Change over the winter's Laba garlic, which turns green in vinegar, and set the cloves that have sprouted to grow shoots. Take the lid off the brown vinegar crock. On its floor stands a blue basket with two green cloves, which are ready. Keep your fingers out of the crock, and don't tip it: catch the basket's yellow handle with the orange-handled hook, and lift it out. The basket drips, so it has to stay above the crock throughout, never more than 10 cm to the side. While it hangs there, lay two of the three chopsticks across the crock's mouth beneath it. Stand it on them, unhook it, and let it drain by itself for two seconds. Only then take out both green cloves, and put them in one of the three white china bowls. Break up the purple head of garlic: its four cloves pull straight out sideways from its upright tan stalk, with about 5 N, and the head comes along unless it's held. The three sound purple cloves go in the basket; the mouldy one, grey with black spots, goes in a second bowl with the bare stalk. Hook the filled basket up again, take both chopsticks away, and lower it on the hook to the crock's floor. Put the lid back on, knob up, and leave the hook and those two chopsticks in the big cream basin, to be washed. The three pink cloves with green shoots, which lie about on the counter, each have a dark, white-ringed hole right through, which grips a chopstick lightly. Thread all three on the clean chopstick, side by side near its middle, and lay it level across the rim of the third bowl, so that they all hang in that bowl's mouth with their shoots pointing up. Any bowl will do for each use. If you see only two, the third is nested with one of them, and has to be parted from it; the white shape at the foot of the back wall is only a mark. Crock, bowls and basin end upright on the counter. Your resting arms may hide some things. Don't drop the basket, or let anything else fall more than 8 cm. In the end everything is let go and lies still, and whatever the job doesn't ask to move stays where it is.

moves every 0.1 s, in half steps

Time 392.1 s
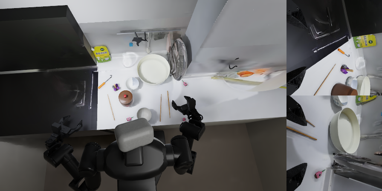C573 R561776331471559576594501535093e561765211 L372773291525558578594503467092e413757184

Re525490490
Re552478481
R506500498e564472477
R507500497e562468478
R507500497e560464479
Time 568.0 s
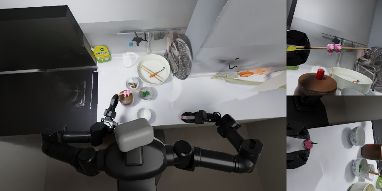C573 R570793293426566513519502598025e619690227 L448752329528494596522598500006e361720246

R400420561505486503490 L494478541446508500494
R401422559505486503490 L496472534448508499494
R400422558505486503490 L494468531449506500494
R397420558504486502490 L496466521450508499494
R399420556504486502490 L497464518450508499494
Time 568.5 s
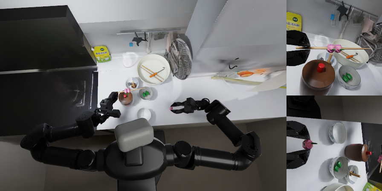C573 R544774309425566504508502600025e619691234 L448754333536553577519577439006e357702243

R399420556505484503490 L493472508449506500494
R400422555504484505490 L497472503449506500494
R399422556504486505490 L500478490446506500494
R400422555504486502490 L500480482446506500494
R400430545504486502490 L503484475446508500494
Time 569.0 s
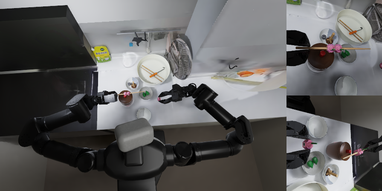C573 R520757322424565496496502600025e616698254 L448752326540585535512533406006e360694254

R400438542504490505490 L502490470443508500494
R420462521503494503490 L501494476452504501494
R437480505 L502498483463502502494
R465492498 L501500492480502501494
R485492497
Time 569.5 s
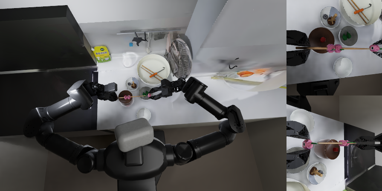C573 R505751325424565494492501600025e611700267 L448751320541591503508500400006e366690264

R497494500
R497494500
R497494500
R497494500
R497494500
R498496501
hold
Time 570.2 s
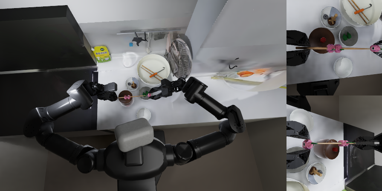C573 R504751325424564494492500600025e611700267 L448751321541591503508500400006e366690264

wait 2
R493498498
R486496496
R483498495
R485500497
R486500496
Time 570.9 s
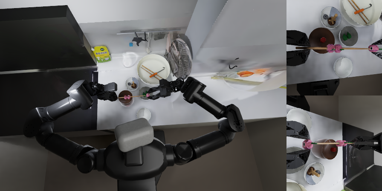C573 R501750325424564494492500600025e610701269 L448751321541591503508500400006e366690264

R486500496
R485500497
R486500499
R490500498
R496502498
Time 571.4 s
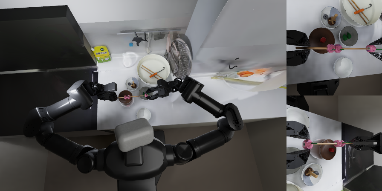C573 R499750325424564494492500600025e609701271 L448751321541591503508500400006e366690264

hold
hold
R487502497
R476502496
R462498495
R457498494
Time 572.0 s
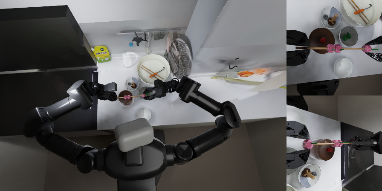C573 R493750324424564494493500600025e607702274 L448751321541591503508500400006e366690264

R442498493
R432498493
R427498490
R428498491
R444498494
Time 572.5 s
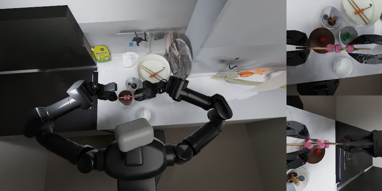C573 R476750322424564494492500600026e598704285 L448751321541591503508500400006e366690264

R458498496
R480498501500500500514
R494498499500500500513
R500498500500500500511
R500500500500500500505
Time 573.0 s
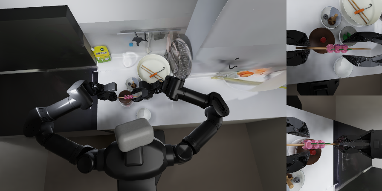C573 R473750322424564494492500600037e596704288 L448751321541591503508500400006e366690264

hold
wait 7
R504482502
R510462502
R525434505
R542418507
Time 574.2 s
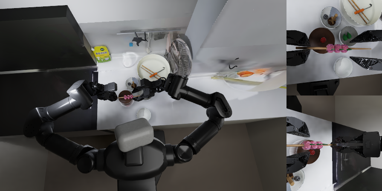C573 R476741322424564493492501600037e598700285 L448751321541591503508500400006e366690265

R575444514503516500500 L519506485500504500494
R602478515502530499500 L539514468500506500494
R618524512500542497500 L553540454500510500494
R614546510500546497500 L559560449501512502494
R615560502496548498500 L561572442497512503494
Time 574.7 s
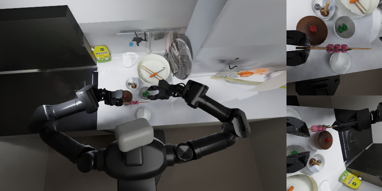C573 R503741327426565519525499597037e613695262 L459761312540592502502501400006e369694269

R613560503496548498500 L561574445498512501494
R615562502496548498500 L560574446498512501494
R613560503496548498500 L560576444496512501494
R615564502495548497500 L549564452497512500494
R615562502496548498500 L538554458497510500494e527520524
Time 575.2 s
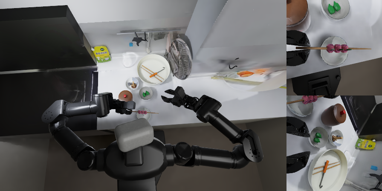C573 R533755330443566549565499576037e619690234 L474778301540592498492501400006e376703277

R594554498497538500500 L521530478e515502516
R576546495496530498500 L502510490
R537526495497516500500 L497500503
R511510494
R499504496
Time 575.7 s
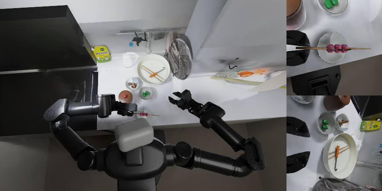C573 R546762330453567558577500564037e618688225 L475780299540592496490500400006e378704279

R500502497
R499502498
hold
L500514503
L500530503
L499544498
L499548496
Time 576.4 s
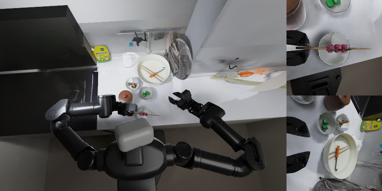C573 R546762330453567557577500564037e618688225 L475786300540592497491501400006e378706279

L499538496
L499526496
L500512497498500501516
L500506497498500501516
L500504497500500500513
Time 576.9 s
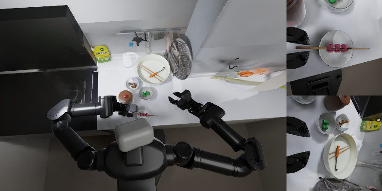C573 R546762330453567557577500564037e618688225 L475790299540592496491500400017e378708278

L499502498500500500506
hold
hold
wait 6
L494484502
L488468502
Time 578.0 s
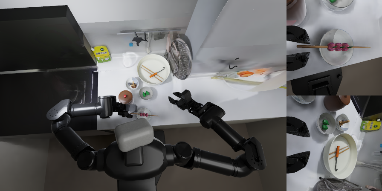C573 R546762330453567557577500564037e618688225 L474789298540592495491499400021e376707276

L461444509502494496500
L436430510504488492500
L408426513503482487500
L392428510502478483500
L382430513505474483500
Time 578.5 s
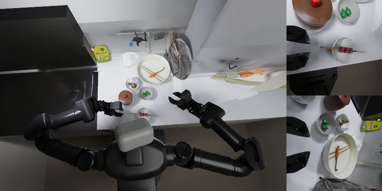C573 R546762330453567557577500564037e618688225 L457774299548588500501499400021e361699256

L382430511505474483500
L401440511504478486500
L418452513502482490500
L456472510501490494500
L485490510
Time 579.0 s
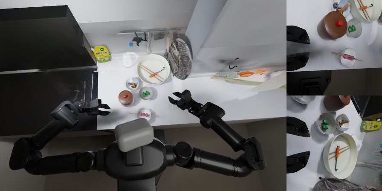C573 R546762330453567557577500564037e618688225 L435762300556582509517499401021e354696226

L499496506
L500496503
L500496503
L500496503
hold
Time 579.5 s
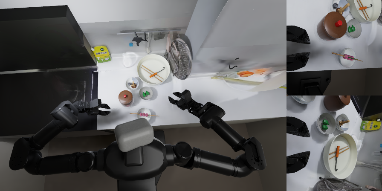C573 R546762330453567557577500564037e618688225 L435761301556582509517499401021e354696226

hold
hold
hold
hold
hold
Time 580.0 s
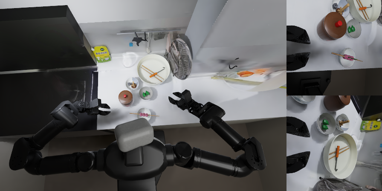C573 R546762330453567557577500564037e618688225 L435761301557582509517500401021e354696226

hold
hold
hold
hold
hold
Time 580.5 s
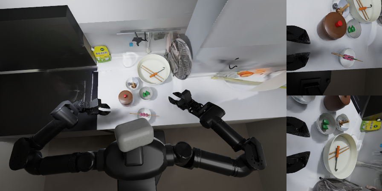C573 R546762330453567557577500564037e618688225 L435761301557582509517500401021e354696226

done
